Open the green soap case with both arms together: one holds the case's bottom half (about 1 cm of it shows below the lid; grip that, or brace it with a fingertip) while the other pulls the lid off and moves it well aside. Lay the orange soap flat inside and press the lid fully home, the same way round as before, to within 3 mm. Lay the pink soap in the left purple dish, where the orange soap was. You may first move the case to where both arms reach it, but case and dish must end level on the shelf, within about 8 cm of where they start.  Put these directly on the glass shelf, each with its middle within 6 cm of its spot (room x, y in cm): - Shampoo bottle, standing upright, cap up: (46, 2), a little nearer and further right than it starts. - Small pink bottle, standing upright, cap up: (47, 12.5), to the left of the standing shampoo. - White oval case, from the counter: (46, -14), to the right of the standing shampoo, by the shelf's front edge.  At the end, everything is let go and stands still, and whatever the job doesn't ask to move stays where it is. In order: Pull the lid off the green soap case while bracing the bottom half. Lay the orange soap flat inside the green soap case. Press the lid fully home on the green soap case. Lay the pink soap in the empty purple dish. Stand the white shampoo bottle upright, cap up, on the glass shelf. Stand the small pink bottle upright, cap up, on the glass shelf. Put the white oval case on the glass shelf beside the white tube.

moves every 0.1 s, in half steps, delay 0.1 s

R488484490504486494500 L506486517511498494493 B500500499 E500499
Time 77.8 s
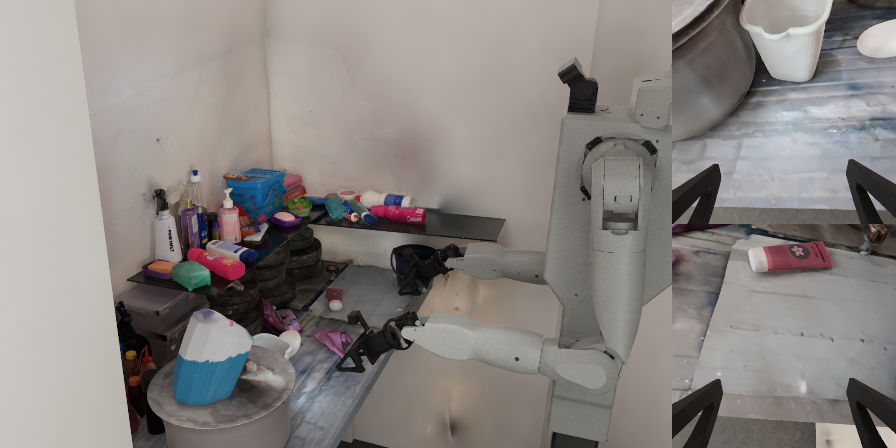C521 R556744750430564532531487594089e696709695 L504737621422559521535513593089e650709576 E500538

R472460481509472490500 L508466533523498487493
R465448479515462488500 L508454546531496485489
R459430498518466491500 L506450551529496487494
R461432499517466489500 L504448552529496487490
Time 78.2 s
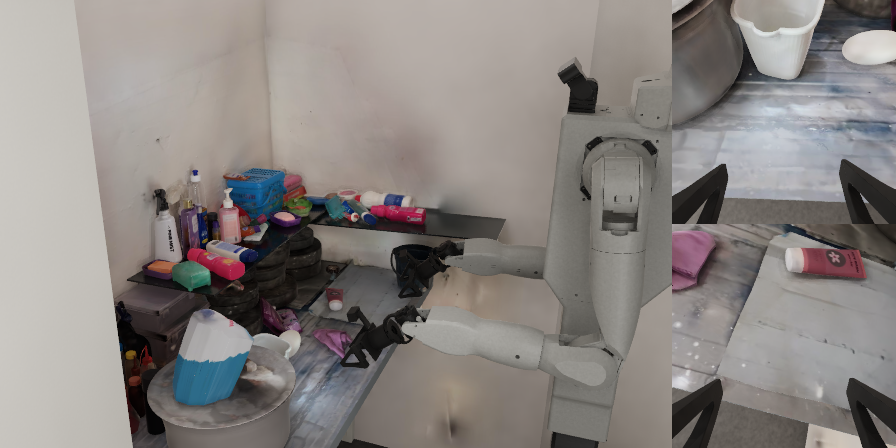C521 R553741743430568521510481598089e696708705 L507734625427563527533497594078e651709581 E500538

R462438490515466488500 L506450551531496485493
R463440486515464488500 L506450547531496485489e487498541
R461438493516466490500 L505450549529496487493e487498535
R459434494516466490500 L506450547527498486490
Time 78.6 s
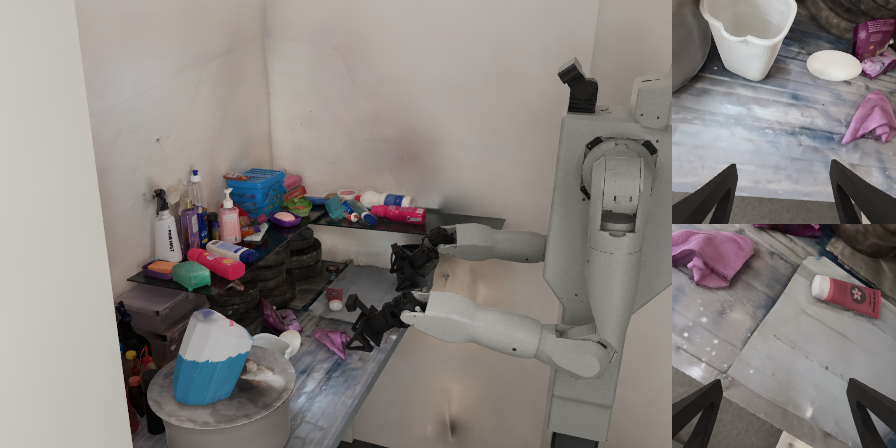C521 R547733738433574509483473595089e691702725 L510727635434564540528473592064e650709591 E500538

R459434494516466490500 L506452540527496486494
R461434491516466490500 L510450543529498485489
R460434496517466489500 L504450535527496486493e467500469
R460436496517466489500 L503452537525498487489e472498487
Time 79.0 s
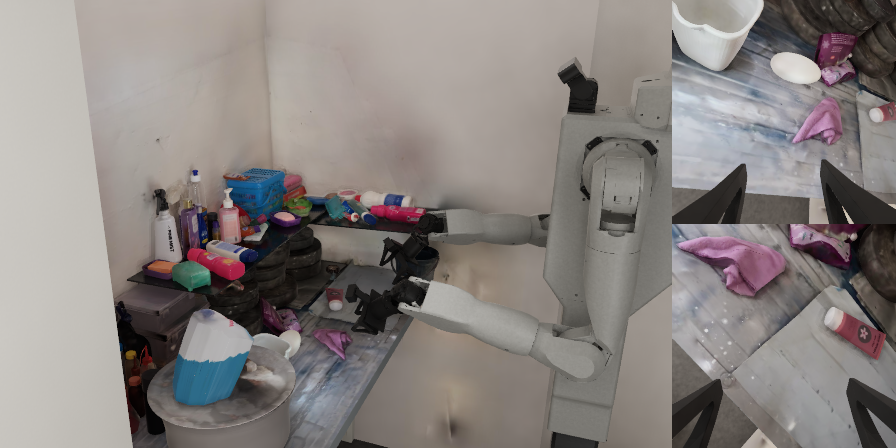C521 R541724732439579499458468585089e682692743 L513719645440562550521451585050e647709589 E500538

R457434492516466490500 L504452541525500487494
R455432489516464490500 L503452537525496487489
R454428485516460490500 L508450546529496485493
R451426484517458487500e415434540 L512450551529498485489e493498534
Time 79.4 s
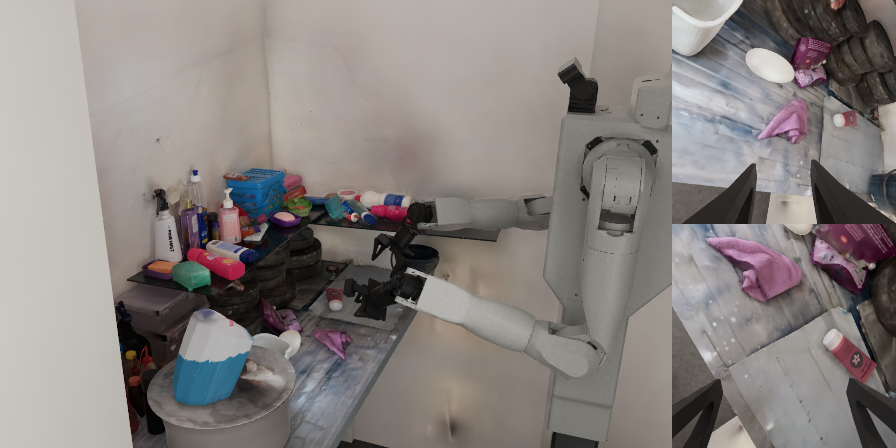C521 R536717728447584493438467571089e670682754 L514712651445559559512435575036e645709591 E500538

R451424484517458487500e411434531 L509452548529498485494e493496532
R448422481517458487500e406434524 L505452543527496488489
R449424476517458487500e407432519 L508452544527496486493
R451424476517458487500e406432511 L512450549531496485489e497496531
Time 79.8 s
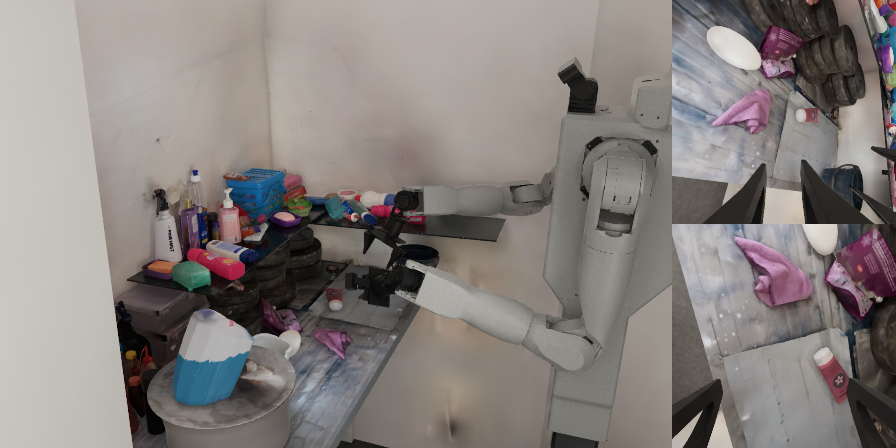C521 R531709725457590488419468550089e658672760 L517705660450552569502421562022e645708599 E500538

R449424472517456487500e405434503 L511448553531498485494e491498510
R448422470515456488500e407434496 L509452541527498486491
R448422470516458490500e409436491 L501458525523494487495
R450426469514460491500 L507454538527494486489e495500504
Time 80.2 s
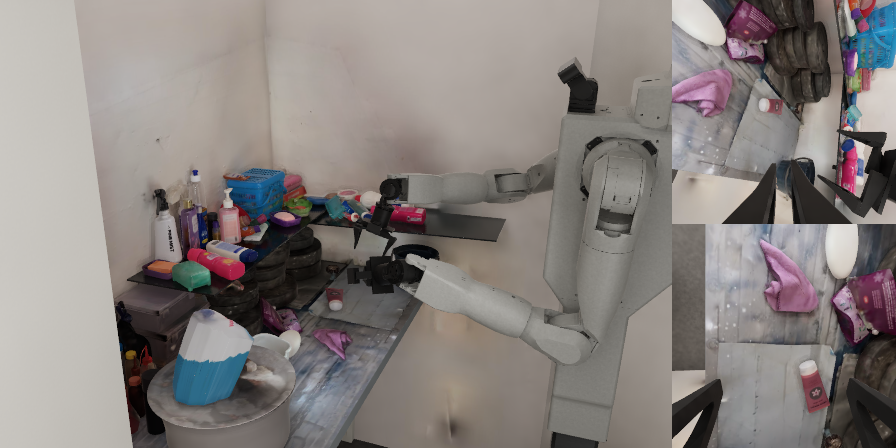C521 R524700721471595487406474523089e643662760 L519697669453543577491411544008e645707605 E500538

R452428469514462491500 L517450558531498485494e490502491
R455434470512464491500 L508468527514502493500
R459438470511464490500 L489492487
R459440468511466490500e427430476 L492496490e474508441
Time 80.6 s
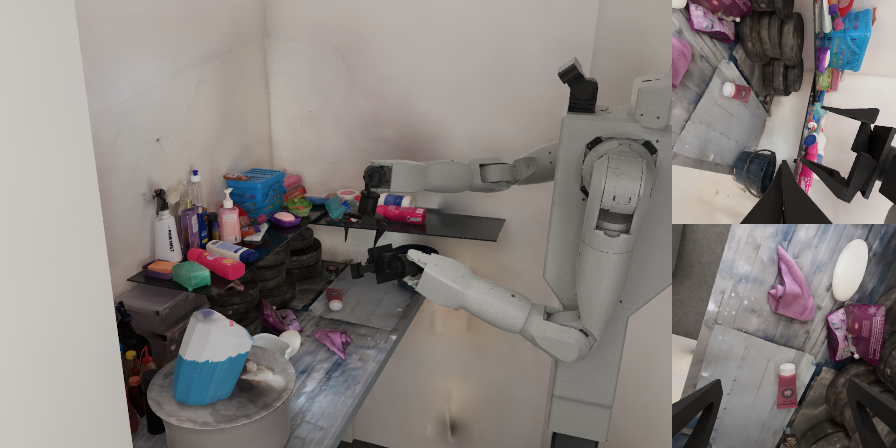C521 R517690716483598489402482495089e628652756 L522690678456534583482406529000e645707606 E500538

R460440468513466489500e428424473 L495494498e470510426
R461436470511466490500 L495496493e467508421
R461436474509472495500 L491498488
R469448475507478495500 L492496490
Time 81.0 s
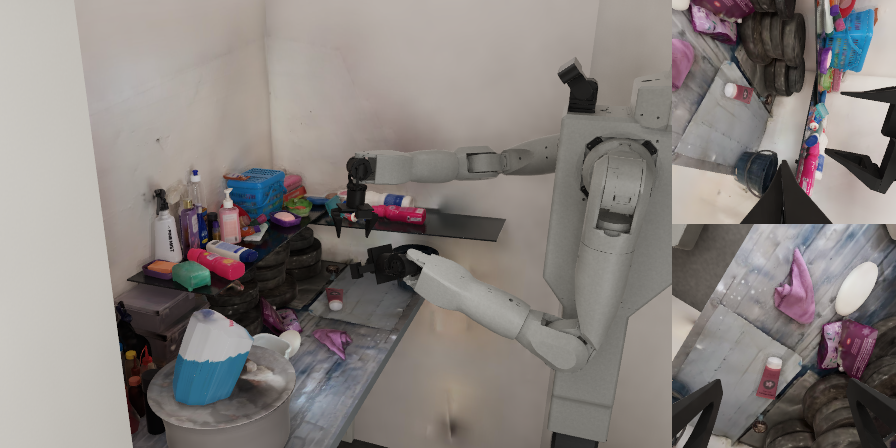C521 R511682712493600495404492472089e617641751 L522691677456535582482406530000e642708596 E500538

R486474484503486497500e475448494 L497492497e475500450
R488480485503490497500e479446501 L499490503e474500446
R489476493503490497500 L497494497
R483464500504490499500 L485496482
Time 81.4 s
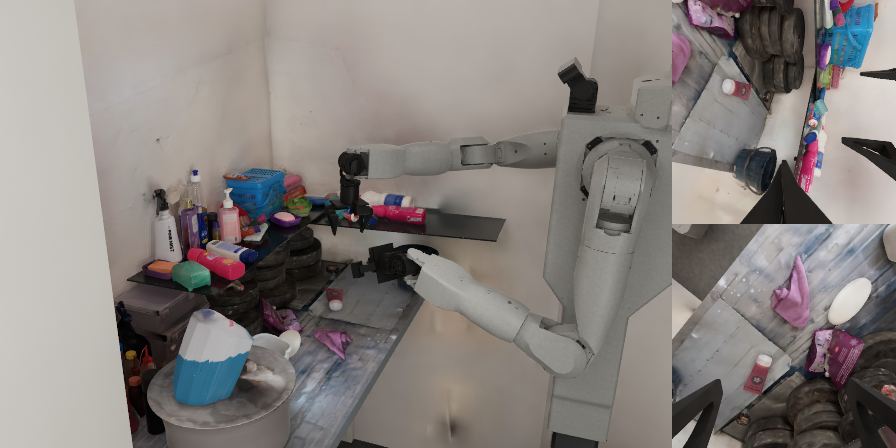C521 R509679708498600497408497461089e610633748 L523690678457534583482406529000e639708591 E500538

R486470490504490499500 L493494494
R487474483502490499500e481452494 L498492501e486498473
R489480481501490497500e481448494 L498494501e485498469
R486472490504490499500 L499498496
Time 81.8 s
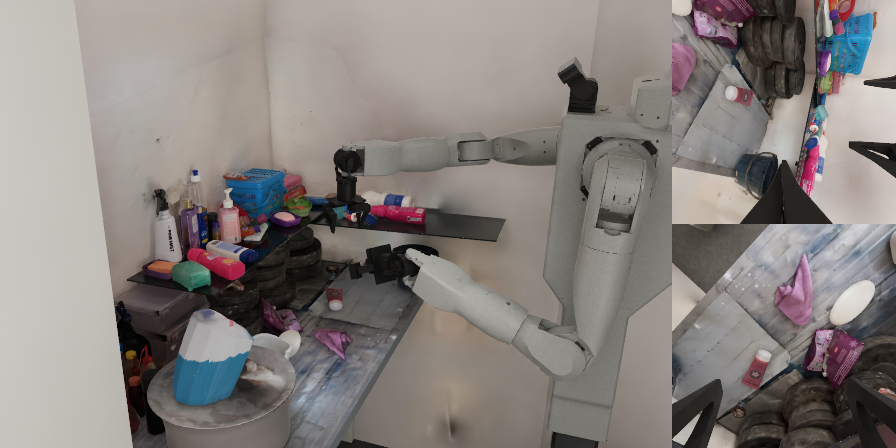C521 R508677707501600499411501455089e608628747 L522690677456535583482406530000e638708588 E500538

R484466497 L492500490
R493480494 L497498497
R498490494
R499494496
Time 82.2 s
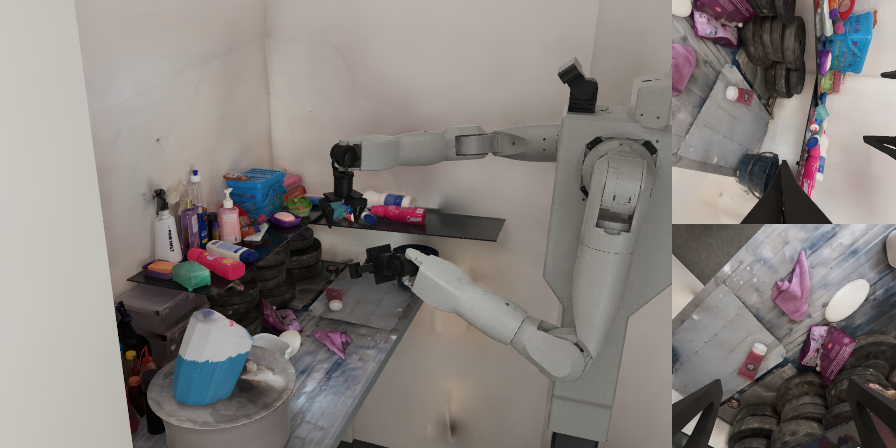C521 R505672707500600501412500452089e606623746 L521690677455535582483406530000e636708585 E500538

R500494496
R500494496
R500496496
R499496498
R499494496
R500496496
R500496496
R501496497
R499496498
hold
R499496498
R500496496 B505501501
R500498496 B510502503
B515503505
B518504506
B519505506
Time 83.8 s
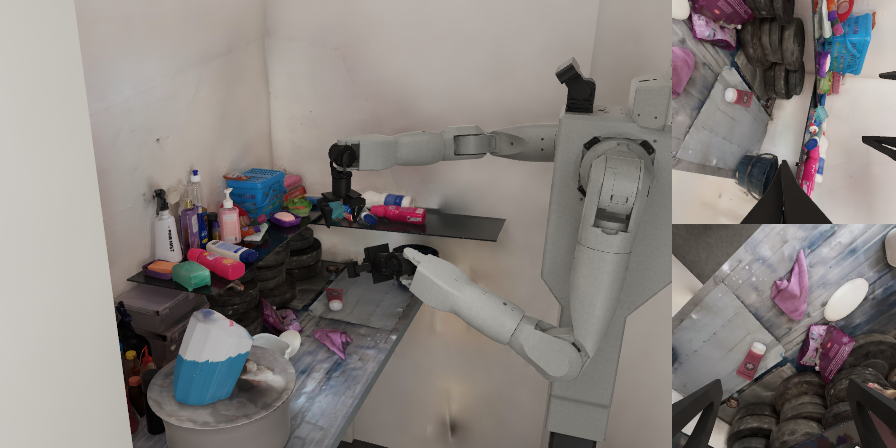C521 R503672707500600501412501452089e604623746 L519690677455535582483406530000e634708586 E500538

B519505507
B519505506
B519505506
B519505507
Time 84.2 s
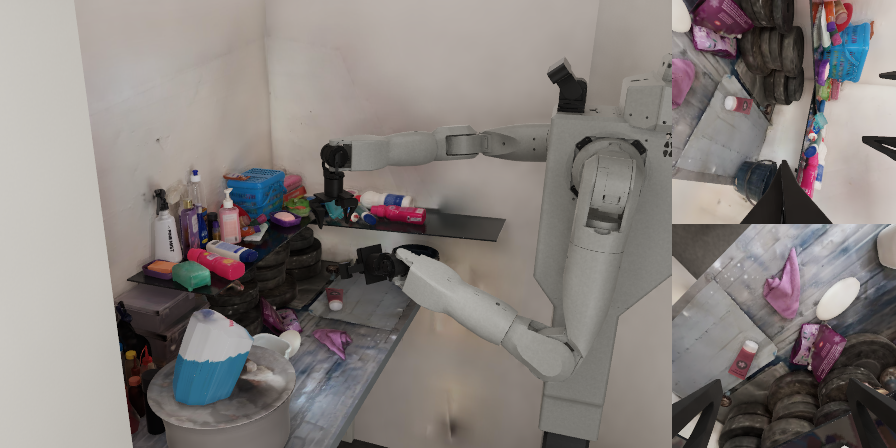C521 R497672706500600501413501451089e597623746 L514690675454535582482406530000e630708586 E500538

B519505506
B519505507
B520505507
B520505506
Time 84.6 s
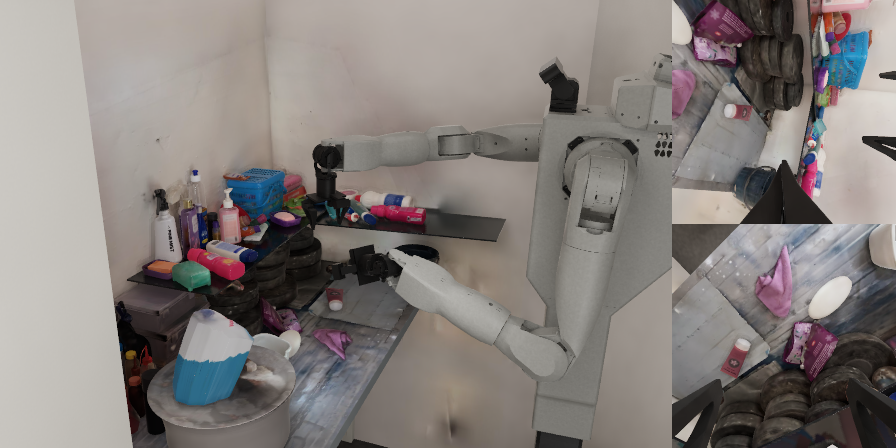C521 R492672704500600501414501450089e591623745 L509690674453535581482406530000e626708586 E500538

B520505506
B519505506
B519505506
B519505507
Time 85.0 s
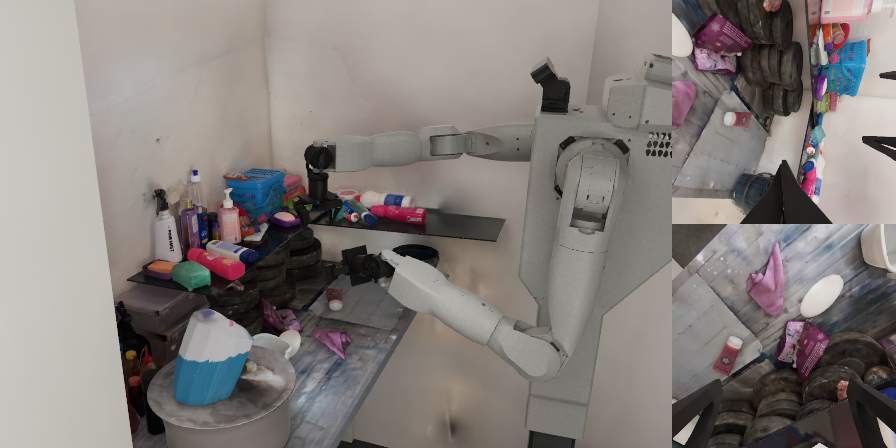C521 R486672702500600501414501449089e585623745 L503690672452535580482406529000e622708586 E500538

B519505507
B519505507
B520505507
B520505506
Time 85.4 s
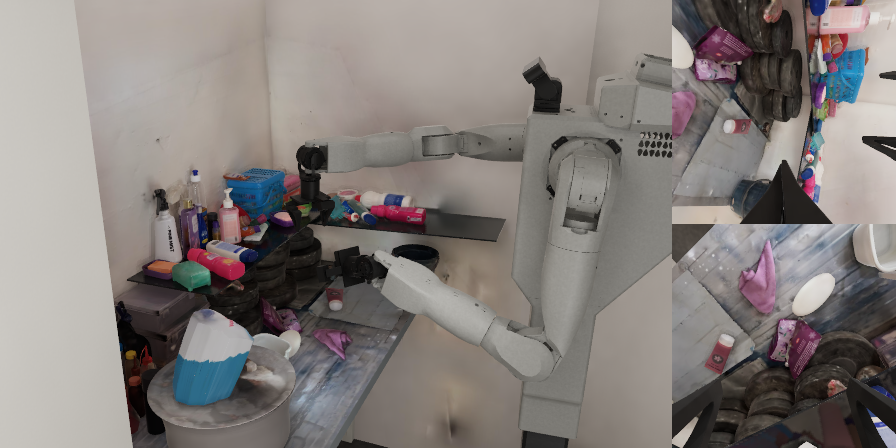C521 R480672700500600501415501447089e578623744 L498690670451535580481406529000e618708586 E500538

B520505506
B520505506
B519505506
B519505506
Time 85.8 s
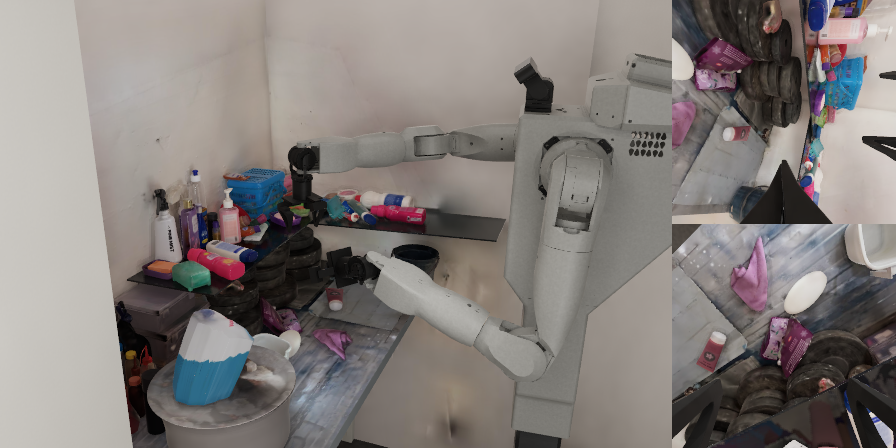C521 R474672698500600501416501446089e572623744 L492690669450535579481406529000e613708586 E500538

B519505507
B519504507
B519504507
B519504506
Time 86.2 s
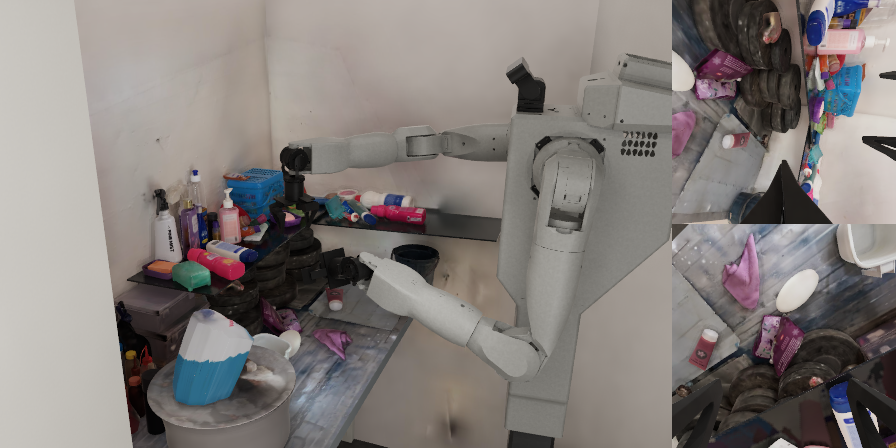C521 R468672696500600501416501445089e566623743 L487690667449535578480406529000e609708586 E500538

B519505506
B520505506
B520505506
B520505507
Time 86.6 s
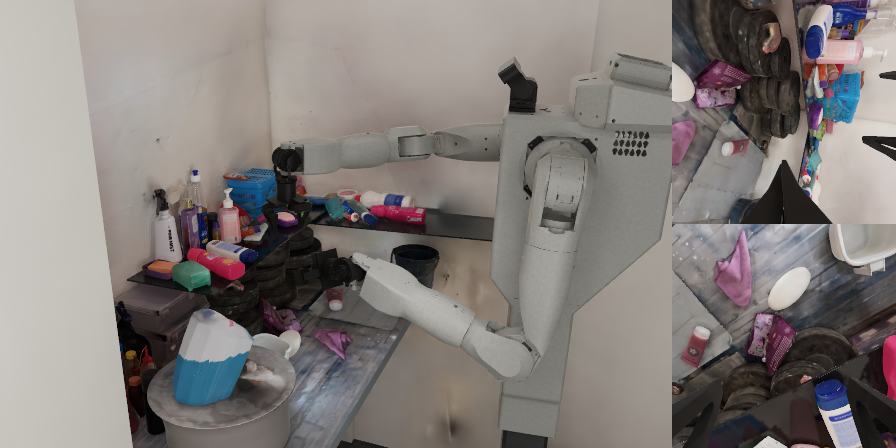C521 R463672694500600501417501444089e560623742 L482690666448535578480406528000e605708586 E500538

B520505507
B519505507
B519505506
B519505506
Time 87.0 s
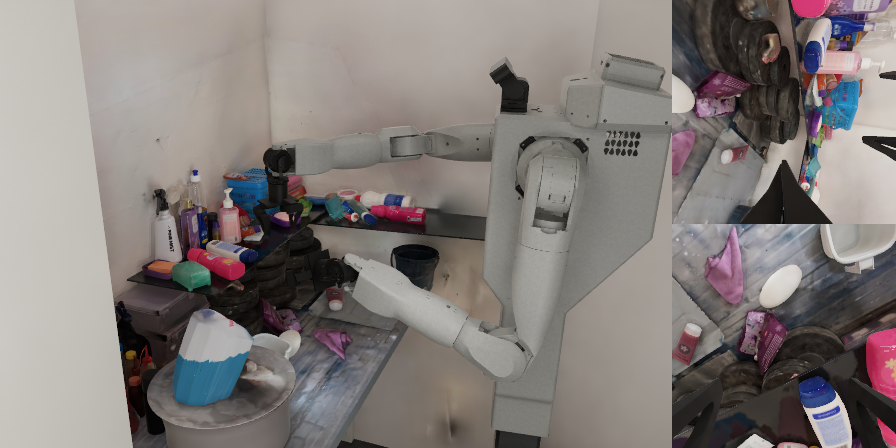C521 R457672692500600501418501443089e553623742 L477690664446535577480406528000e601708585 E500538

B519505506
B519505506
B519505507
B519505507
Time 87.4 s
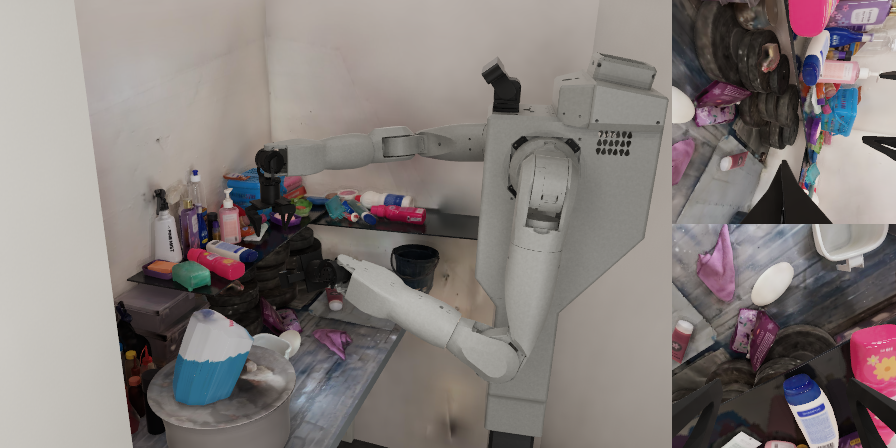C521 R452672690500600501419501442089e547623741 L471690662446535576479406528000e597708585 E500538

B520504507
B520504506
B520504506
B520505506
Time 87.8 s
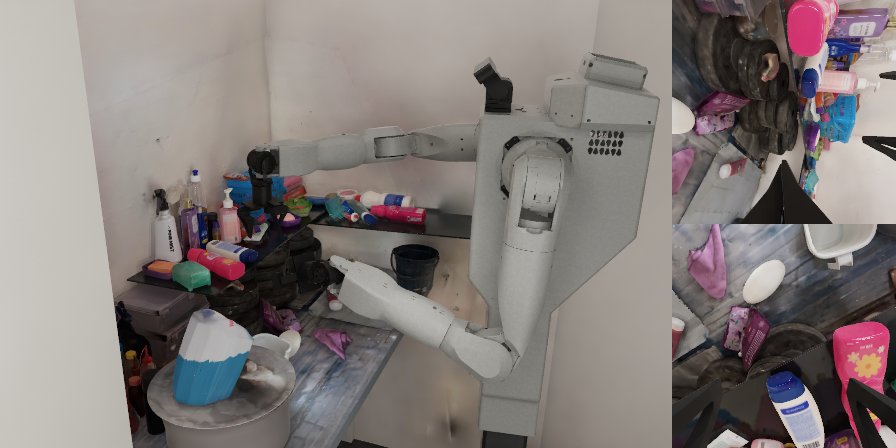C521 R446672688500600501420501441089e541623740 L466690660444535576479406527000e593708585 E500538

B519505506
B519505507
B519505507
B519505507
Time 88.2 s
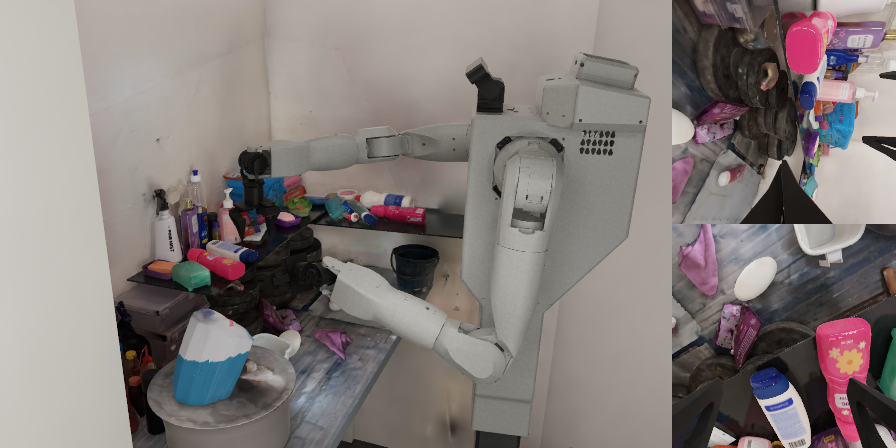C521 R440672685500600501420501440089e534623739 L461690658443535575478406527000e588708584 E500538

B520505506
B520505506
B520505506
B519505507
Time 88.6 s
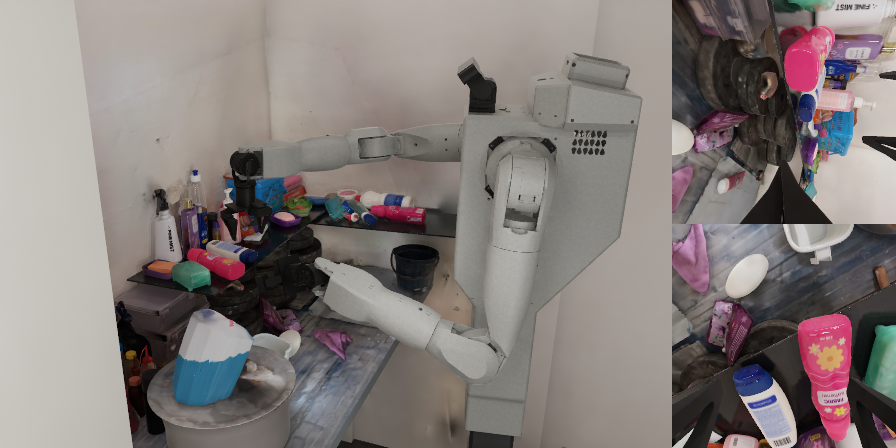C521 R435672683500600501421501439089e528623737 L456690655442535574478406527000e584708584 E500538

B519505507
B519504507
B519504506
B520504506
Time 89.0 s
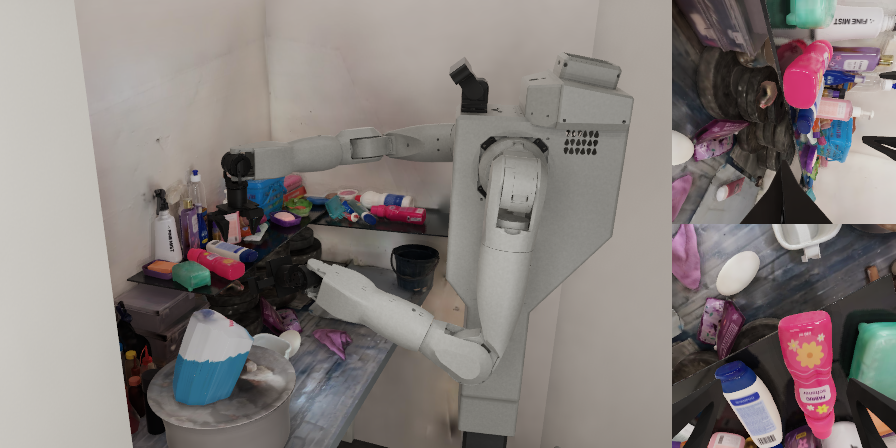C521 R429672680500600501422501437089e522623736 L451690653441535573478406527000e580708583 E500538

B520505506
B520505506
B520505506
B519505507
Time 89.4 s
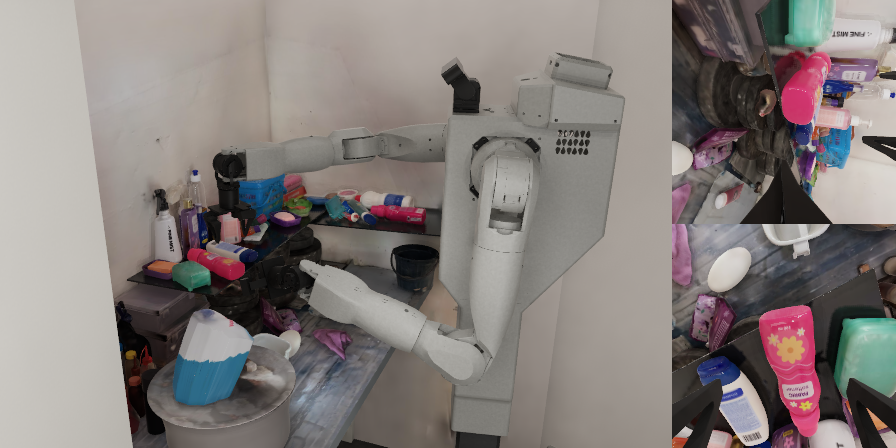C521 R424672678500600501423501436089e516623735 L446690651441535573477406526000e576708583 E500538

B519505507
B519505507
B519505506
B519504506
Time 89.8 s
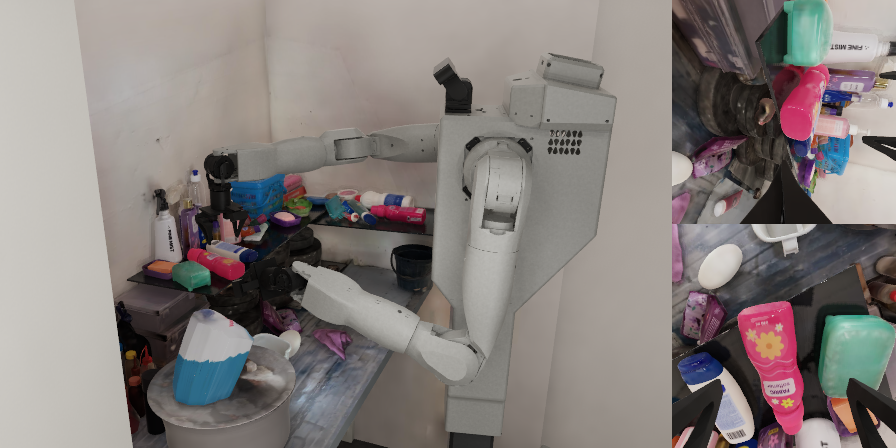C521 R419672675500600501424501435089e509623733 L441690648439535572477406526000e572708582 E500538

B520504506
B520504506
B520505507
B520505507
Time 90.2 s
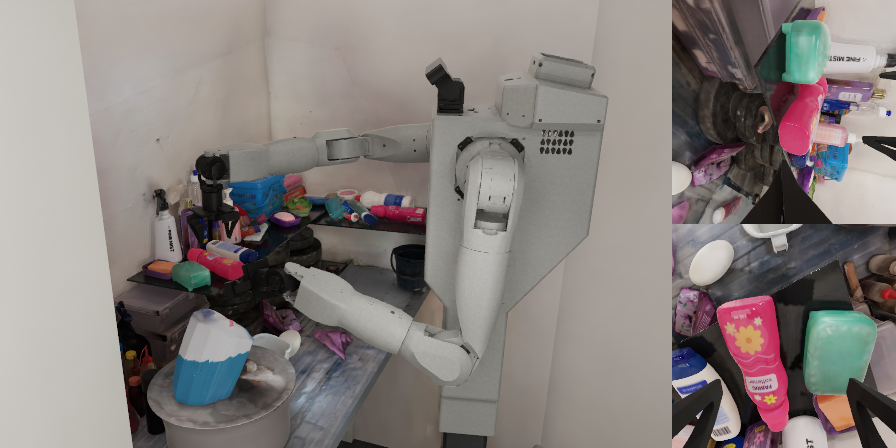C521 R413672673500600501424501434089e503623732 L436690646439535571477406526000e567708582 E500538

B519505507
B519505506
B519505506
B519505506
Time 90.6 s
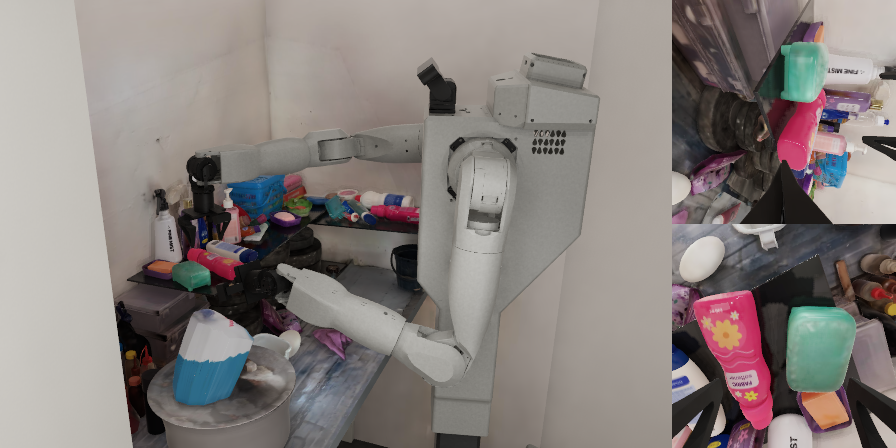C521 R408672670500600501425501433089e497623730 L431690644438535570476406525000e563708581 E500538

B520504506
B520504507
B515503505
B510502503
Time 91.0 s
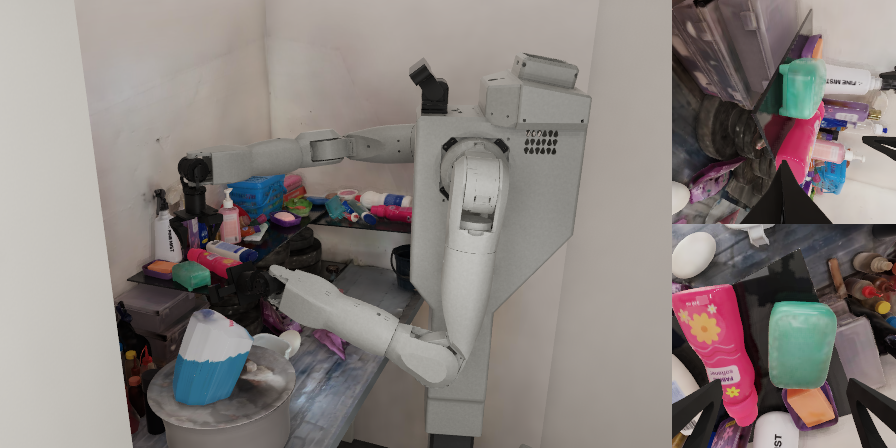C521 R403672667500600501426501432089e492623729 L426690641437535569476406525000e559708580 E500538

B505502501
hold
hold
hold
